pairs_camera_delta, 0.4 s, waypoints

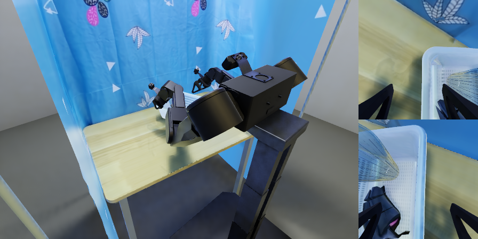R 118 -197 1333, -58 58 57, 50 -29 81, 99. L -116 -93 1189, -34 44 83, 51 -66 55, 69. Camera 739, 0 -83 -56

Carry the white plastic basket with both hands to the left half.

R: position x=-14 y=+2 z=+3 rotation rx=-3.7 ry=+1.2 rz=-4.4 grip=+1 | L: position x=+14 y=-9 z=+17 rotation rx=-1.6 ry=+2.4 rz=-2.5 grip=+1
